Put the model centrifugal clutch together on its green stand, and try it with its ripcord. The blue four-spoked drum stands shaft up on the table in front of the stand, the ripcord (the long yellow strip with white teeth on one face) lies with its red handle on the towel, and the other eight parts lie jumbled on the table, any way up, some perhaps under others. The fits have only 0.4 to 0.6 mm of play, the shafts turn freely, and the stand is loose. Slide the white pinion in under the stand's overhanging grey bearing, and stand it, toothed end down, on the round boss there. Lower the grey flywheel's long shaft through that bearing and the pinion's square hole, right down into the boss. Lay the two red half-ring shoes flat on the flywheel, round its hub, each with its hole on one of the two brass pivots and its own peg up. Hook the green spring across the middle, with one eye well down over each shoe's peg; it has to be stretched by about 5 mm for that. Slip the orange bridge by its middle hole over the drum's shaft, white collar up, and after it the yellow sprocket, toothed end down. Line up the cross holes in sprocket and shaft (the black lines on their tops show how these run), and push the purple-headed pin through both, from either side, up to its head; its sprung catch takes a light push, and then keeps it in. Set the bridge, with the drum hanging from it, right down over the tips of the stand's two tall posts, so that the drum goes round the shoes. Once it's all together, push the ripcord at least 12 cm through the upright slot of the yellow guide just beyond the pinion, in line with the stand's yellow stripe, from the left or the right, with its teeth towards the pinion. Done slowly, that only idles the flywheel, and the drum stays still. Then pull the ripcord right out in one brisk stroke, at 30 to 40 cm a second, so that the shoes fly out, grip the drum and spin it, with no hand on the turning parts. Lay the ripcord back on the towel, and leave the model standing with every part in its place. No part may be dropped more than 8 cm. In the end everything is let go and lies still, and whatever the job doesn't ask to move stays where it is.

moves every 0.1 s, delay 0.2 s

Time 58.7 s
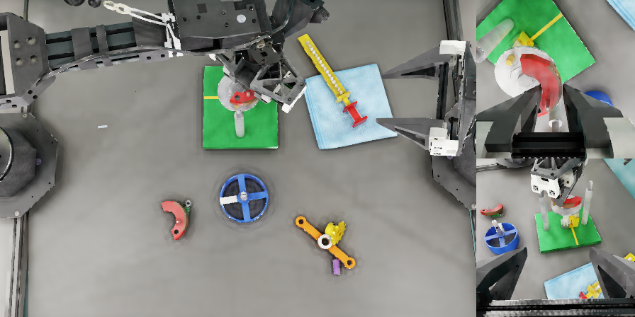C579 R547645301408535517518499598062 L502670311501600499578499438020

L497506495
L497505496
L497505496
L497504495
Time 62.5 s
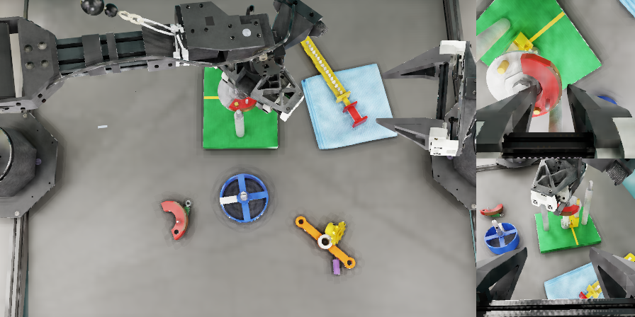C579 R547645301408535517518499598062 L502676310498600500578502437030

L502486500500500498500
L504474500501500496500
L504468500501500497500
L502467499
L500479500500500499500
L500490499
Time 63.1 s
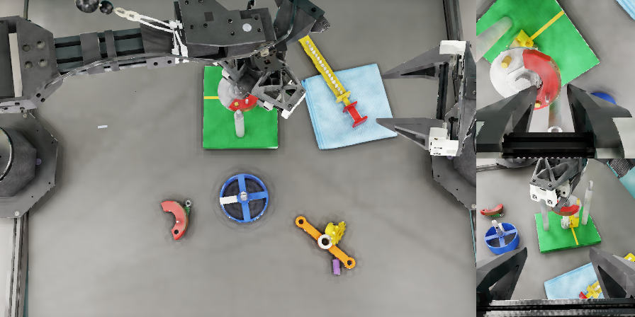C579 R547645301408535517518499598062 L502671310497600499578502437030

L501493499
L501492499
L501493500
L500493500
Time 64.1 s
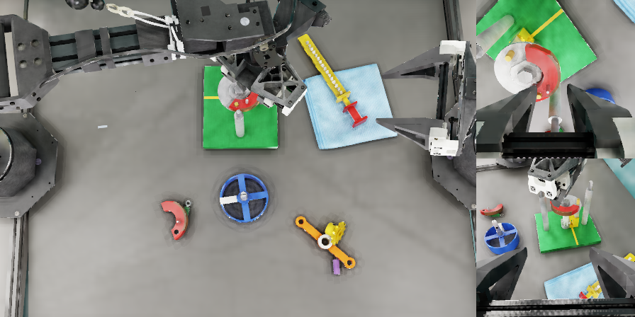C579 R547645301408535517518499598062 L502669310499600500578501437030

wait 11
L496496495500505500500
L493491490500510499500
L488477481501522494500
L485466476502531490500
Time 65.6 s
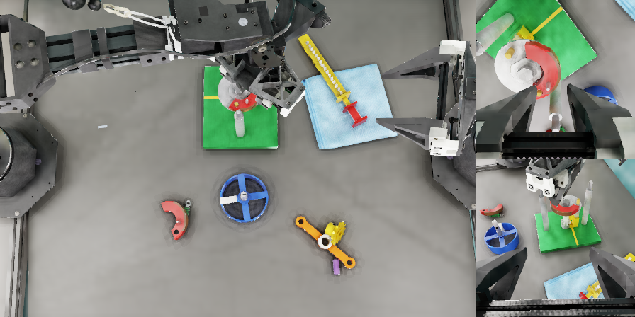C579 R547645301408535517518499598062 L501668309498600500576501435030

L479461469503540487506
L475464464504545487506
L473475462506548487507
L472484462507549489500
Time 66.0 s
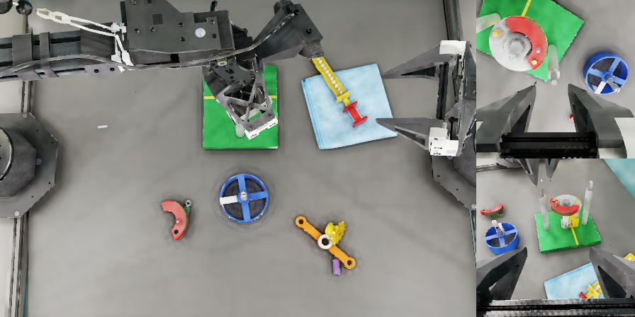C579 R547645301408535517518499598062 L495657300510599501542497410033

L472497461508550491505
L472506461508550493500
L473519461508550495505
L473528461509549497500
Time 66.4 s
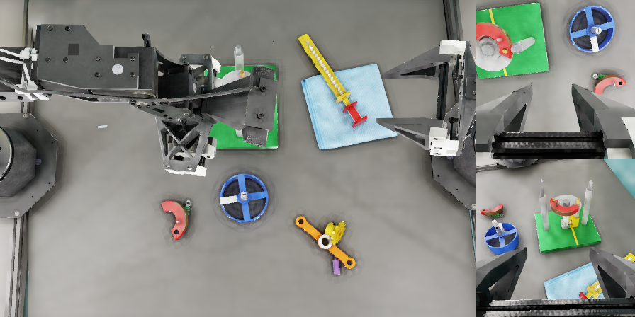C579 R547645301408535517518499598062 L485650286524597500480505402040

L473542462509549500506
L473552462509549503500
L474561464508547507505
L475565467508544509500
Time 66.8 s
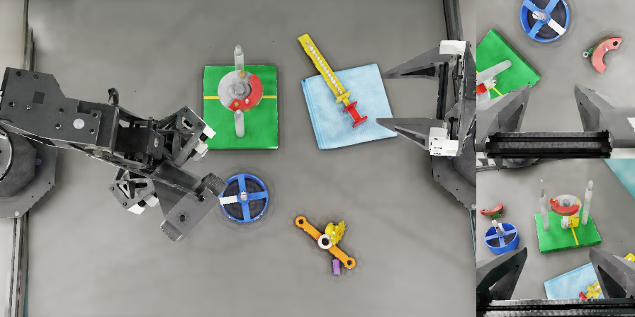C579 R547645301408535517518499598062 L475659272526596495425517436046

L479563474506534509500
L483557480504526508500
L490542489502514506500
L494531495502507505500
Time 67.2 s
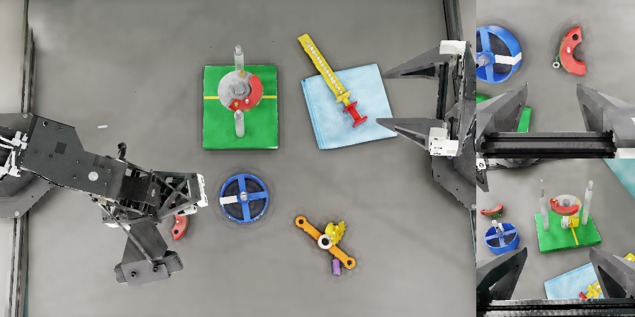C579 R547645301408535517518499598062 L467677261517598493403515483050

L497519498501502504500
L498513500500501503500
L498510500
L498510500
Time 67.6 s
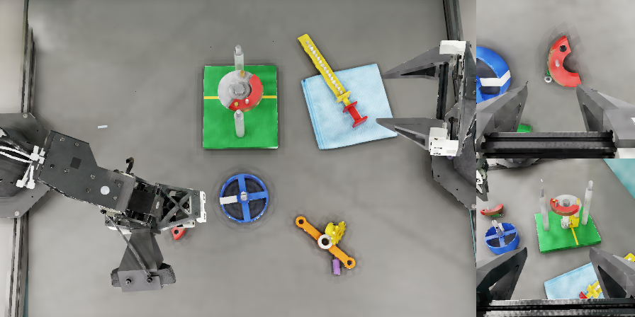C579 R547645301408535517518499598062 L466684259514599493401514493050

L498510501500499503500
L497510501501499503500
L498510501501499503500
L497510500500500503500
L498508500
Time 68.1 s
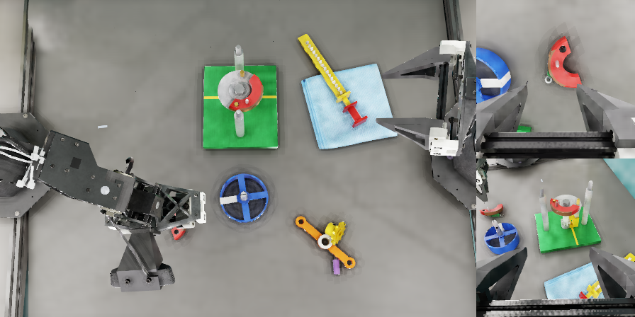C579 R547645301408535517518499598062 L466684259514599493401514494050

L499505501
L500503501
L500501501
L500501501
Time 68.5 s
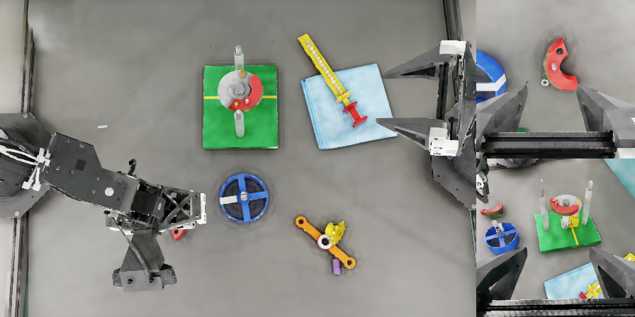C579 R547645301408535517518499598062 L465686258512599493401512493050

hold
hold
hold
hold
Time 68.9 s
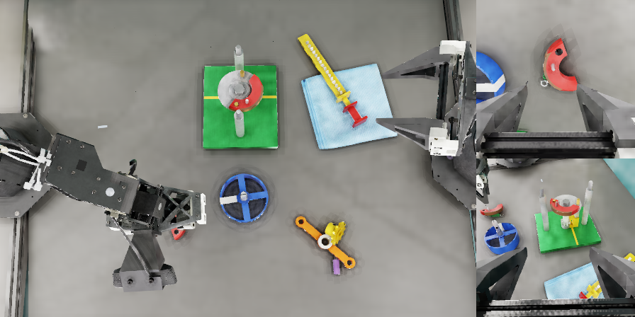C579 R547645301408535517518499598062 L465686258512599492401512493050

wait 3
L499504499501499500500
L498508500502499499500
L499511499502499497490
L500512497501499495490
L502511495500499495490
L501511495500499496495
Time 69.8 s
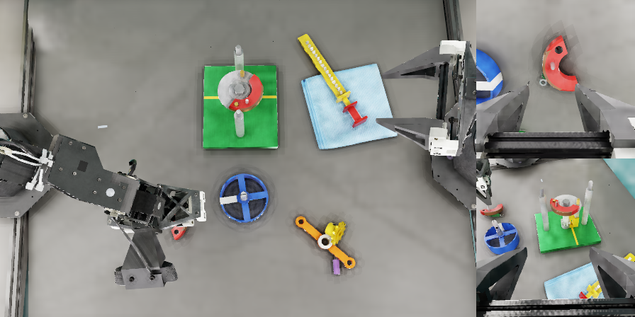C579 R547645301408535517518499598062 L465689259514599494401514492044

L501509496
L501508496
L501507497
L501506497
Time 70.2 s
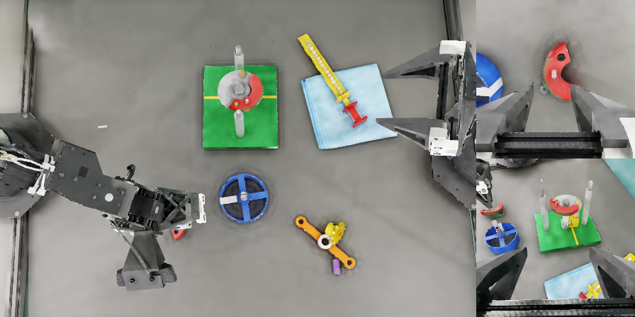C579 R547645301408535517518499598062 L466692259519598494402518491037

L501506497
L501507497
L501507497
L502507497
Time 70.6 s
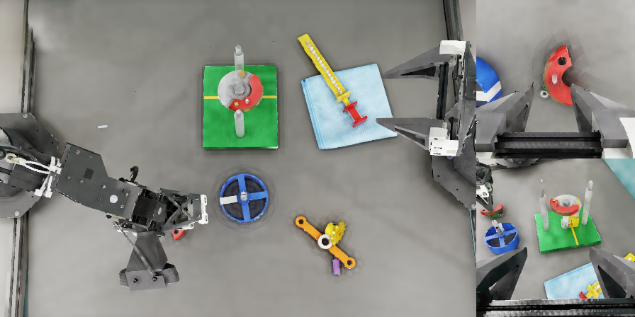C579 R547645301408535517518499598062 L467694259519598494402518491037

L501507497
L501507497
L501504497
L500503497
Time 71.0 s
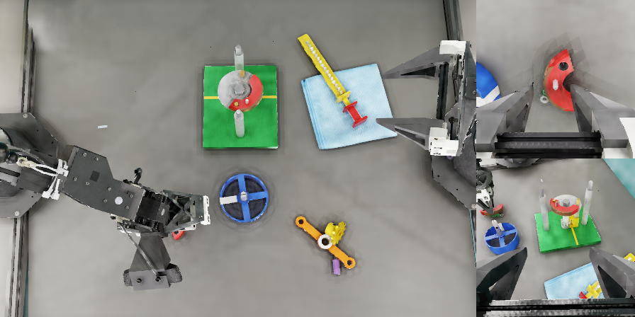C579 R547645301408535517518499598062 L467697258519598494402518491037

L500501497
L500501498
L500500497
L500500497
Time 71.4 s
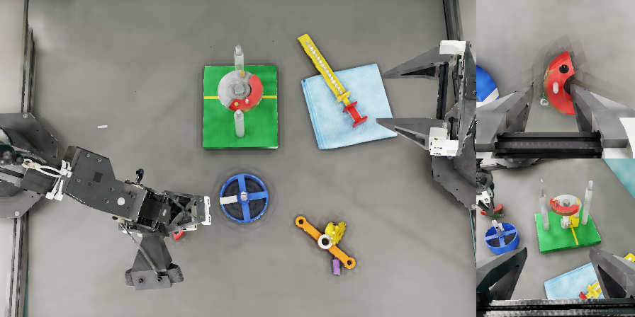C579 R547645301408535517518499598062 L468698258519598494402518491037

L500500497
L500500498
hold
hold
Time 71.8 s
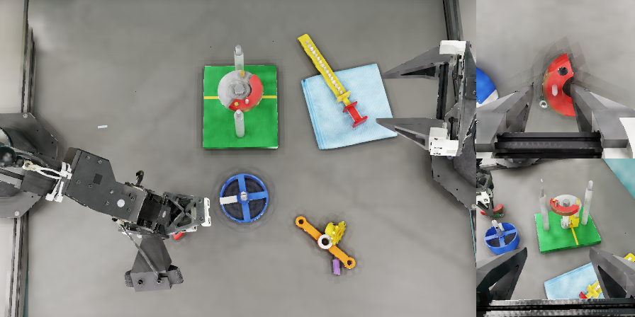C579 R547645301408535517518499598062 L467698258519598494402518491037

hold
L500500501500500500464
L500499500500500499464
L500499500500500499478
L500500500500500500481
